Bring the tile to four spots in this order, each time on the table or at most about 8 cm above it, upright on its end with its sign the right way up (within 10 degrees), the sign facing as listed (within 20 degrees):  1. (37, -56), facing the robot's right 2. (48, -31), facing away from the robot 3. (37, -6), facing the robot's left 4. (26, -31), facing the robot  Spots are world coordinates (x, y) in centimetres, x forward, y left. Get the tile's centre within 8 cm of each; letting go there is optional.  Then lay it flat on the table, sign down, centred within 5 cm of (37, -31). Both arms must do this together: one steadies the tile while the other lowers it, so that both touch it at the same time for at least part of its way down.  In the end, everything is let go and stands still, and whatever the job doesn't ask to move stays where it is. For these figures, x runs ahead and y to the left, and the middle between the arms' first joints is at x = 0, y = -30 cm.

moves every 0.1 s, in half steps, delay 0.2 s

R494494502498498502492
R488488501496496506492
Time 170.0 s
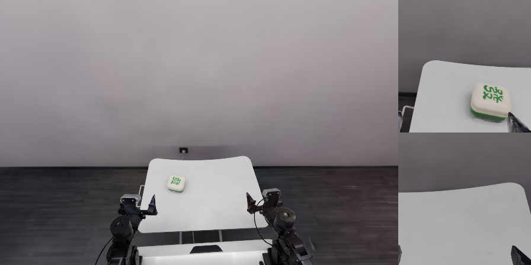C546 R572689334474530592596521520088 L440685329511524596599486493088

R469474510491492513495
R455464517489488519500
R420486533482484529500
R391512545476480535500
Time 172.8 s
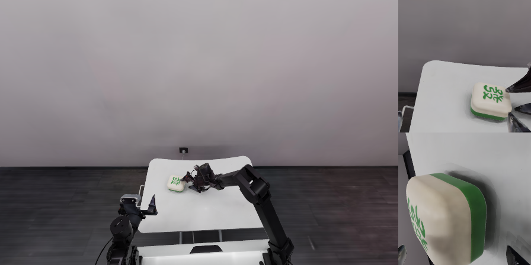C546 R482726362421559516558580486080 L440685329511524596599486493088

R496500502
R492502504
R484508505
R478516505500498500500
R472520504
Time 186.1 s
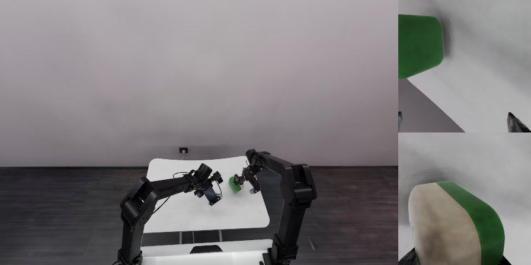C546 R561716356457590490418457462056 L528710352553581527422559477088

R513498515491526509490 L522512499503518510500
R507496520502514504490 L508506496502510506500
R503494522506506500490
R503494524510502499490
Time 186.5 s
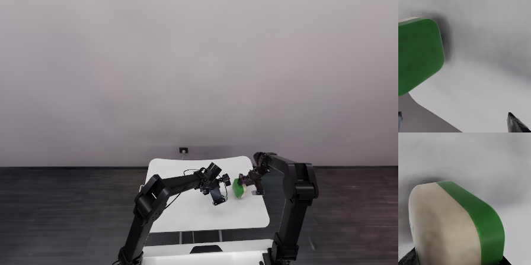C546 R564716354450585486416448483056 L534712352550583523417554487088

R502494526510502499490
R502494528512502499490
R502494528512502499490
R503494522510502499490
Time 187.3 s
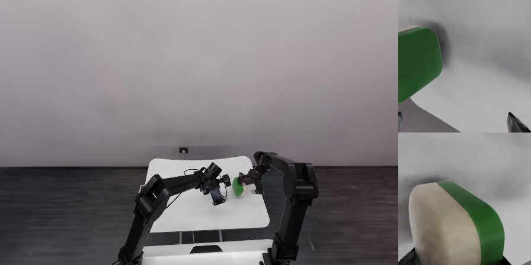C546 R564716357449585489416448483056 L534712352550584523416553489088

hold
hold
hold
hold
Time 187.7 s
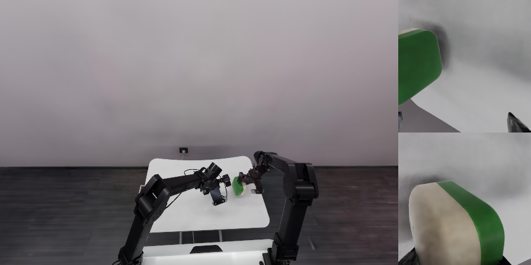C546 R564716357449586490416448482056 L534712352550584523416553489088

R500504500500500496490
R498510500500500494490
R500514498500500492490
R500516498501500490490
R502516500500500492490
R502514500
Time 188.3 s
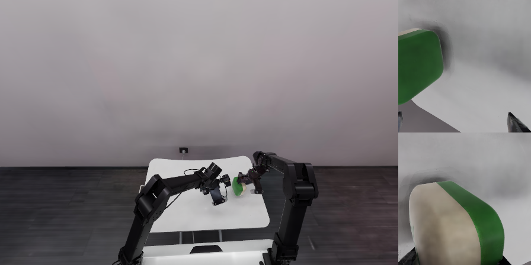C546 R563717357452587491415451483056 L534712352550584523416553489088

R502512498498500496532
R502510496498498498532
R502508496498498498521
R502508496
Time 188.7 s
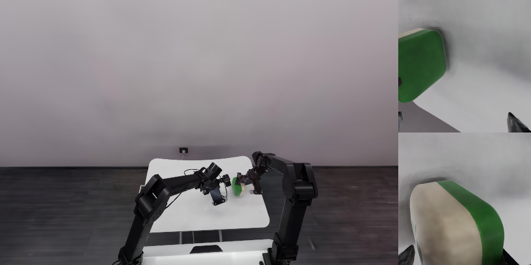C546 R563718358453588492414452483083 L534712352550584523416553489088

R504508496
R504508496
R502506498
R502504498
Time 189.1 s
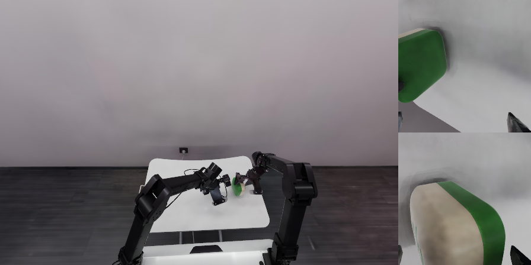C546 R563719357453588491414452483087 L534712352550584523416553489088

hold
hold
hold
R504494500 L510498503
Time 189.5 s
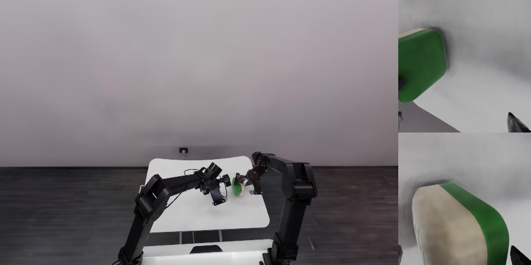C546 R564719357453588491414452483087 L534712352550584523416553489088

R508488500 L520498505
R522472501 L540500508
R536458500 L554504509
R566446496 L569510514
R591444492 L579516517
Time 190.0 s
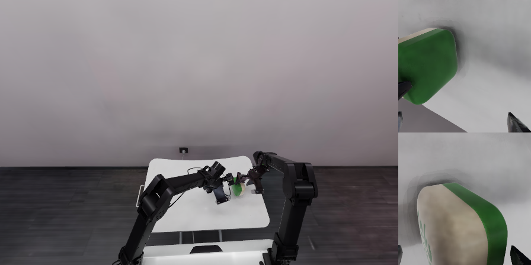C546 R567715358453588490414452483087 L542711354551583523416554491088

R597456486 L573528517
R585470481 L563536516
R559482484 L543540515
R539488488 L527538512
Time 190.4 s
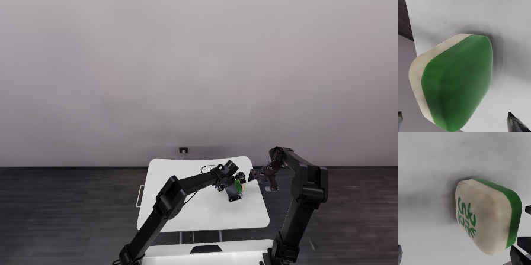C546 R583708357453588491414452484087 L556714357551583523416554491088

R516494495 L513526509
R504498496 L508518506
L504510504500498500492
L502508502500498502492
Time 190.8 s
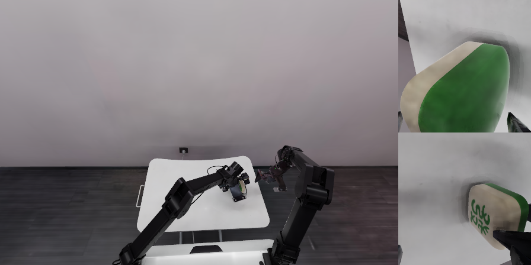C546 R590706355453588491414452482087 L562720359550584522416553490088

L500504502500498500485
L498504500500498500485
L498504500500498500485
L500502502500498500485
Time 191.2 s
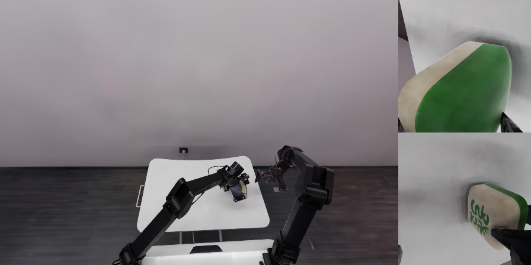C546 R590706355453588491414452482087 L562720359550584522416553490073

L500500502500498500485
L498500502500498500485
L498502502500498500485
L500500502500500500492
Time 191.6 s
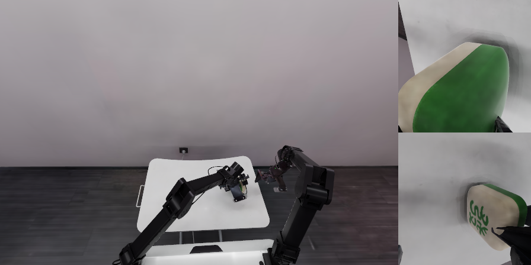C546 R590706355453588491414452482087 L562720359550584522416553490062

L500500500500500500492
L500500500500500500492
L490496505500492502490
L481488509500486502490
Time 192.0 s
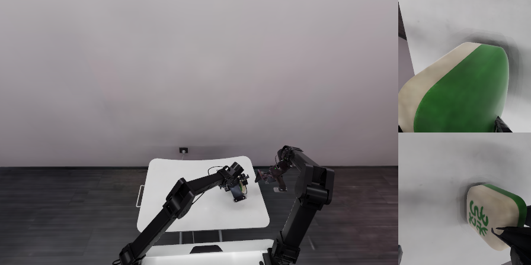C546 R590706355453588491414452482087 L562721359550584523416553490062

L455482519500468502490
L434474532502452500485
L407474548502430500492
L392470561504414498492
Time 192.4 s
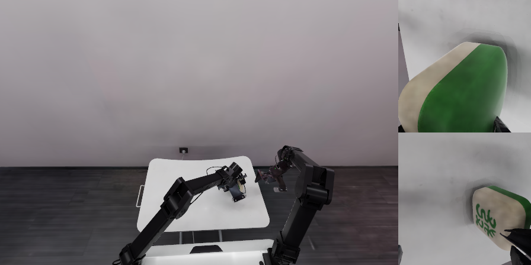C546 R590706355453588491414452482087 L554720361543585530417550475060

L384478563506406498492
L380484563506406498490
L378490561504406498490
L374492558504404500490
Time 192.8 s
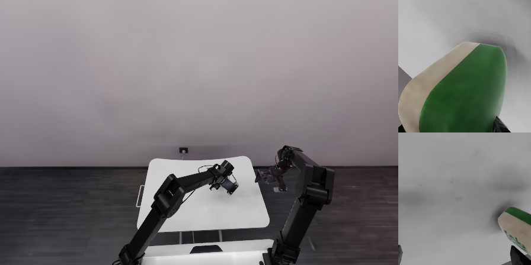C546 R590706355453588491414452482087 L532716372518585550442551436060

L393492550504418500490
L411496539502432502490
L441504522500454502490
L459502514500470502490
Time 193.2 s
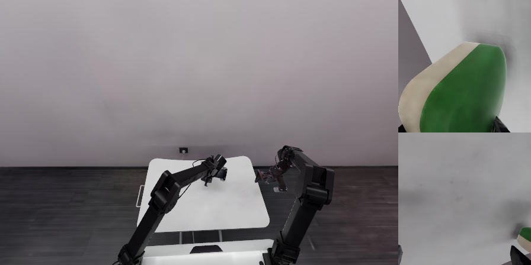C546 R590706355453588491414452482087 L512715382490583554482552417059

L480500505500486502490
L490500501502494502490
L494500502
L496500504
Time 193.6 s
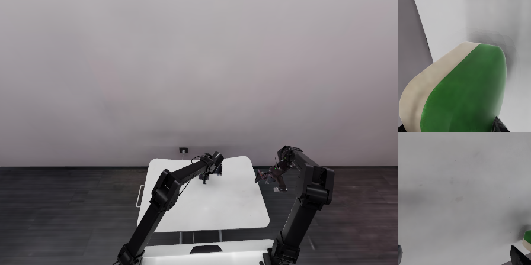C546 R590706355453588491414452482087 L507715383484584552493552415059

L498496504
L498496504
L498498504
hold
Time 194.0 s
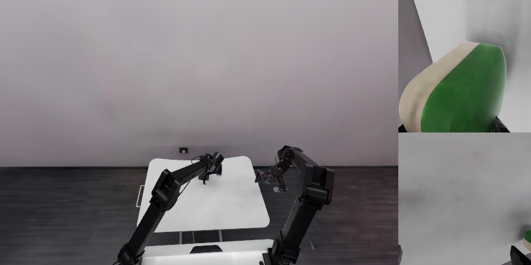C546 R590706355453588491414452482087 L507715383483583552493552415059

hold
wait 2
L490500495500492500490
L481498489498484500490
L454498473498464500490
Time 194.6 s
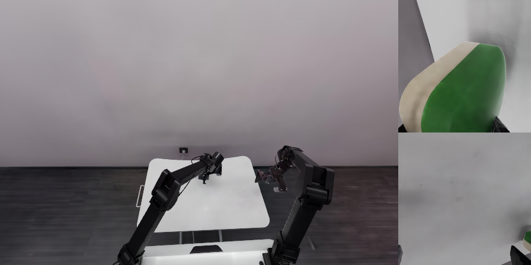C546 R590706355453588491414452482087 L507715383482583553494553415059

L432496464496446498490
L401494448496422498490
L380490436496404496490
L366490430498396498490
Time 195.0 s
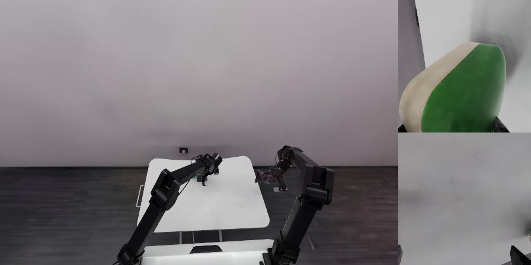C546 R590706355453588491414452482087 L496715377468584543521551417059

L364494428496392498490
L366496424496392496490
L373496420494394496490
L394494431494410496490
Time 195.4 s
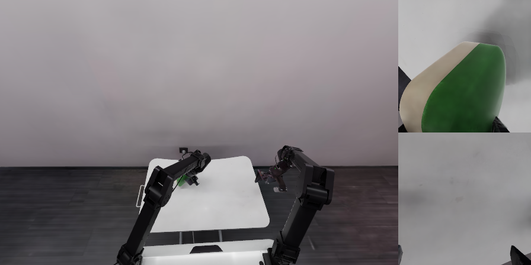C546 R590706355453588491414452482087 L474715367451585519565550443059

L413494441496426496490
L445494455496450498490
L466494468494468498490
L487496477494484498490
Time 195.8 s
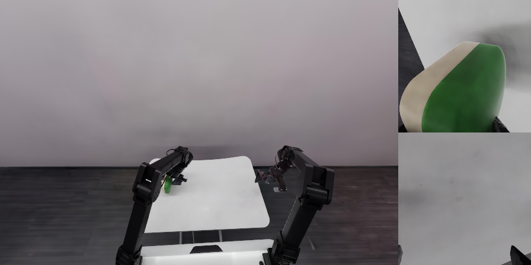C546 R590706355453588491414452482087 L453714357451586489587548488059

L495496482494492500490
L503496476494490500490
L512494469494482500490
L529496452494462500490
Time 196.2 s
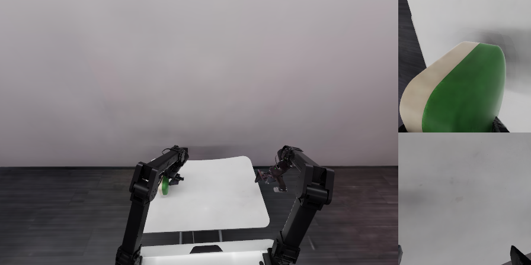C546 R590706355453588491414452482087 L452714355453587485588547495058

L544496437494444500490
L569500420492416500490
L585498413492396500490
L599496418492386500490
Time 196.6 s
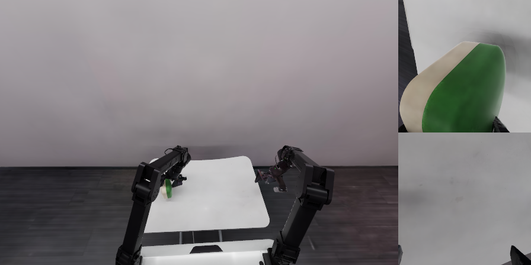C546 R590706355453588491414452482087 L461714348461588472586545524058

L607494428490384501490
L616494443490382501490
L621494453490382501490
L610494471492400500490
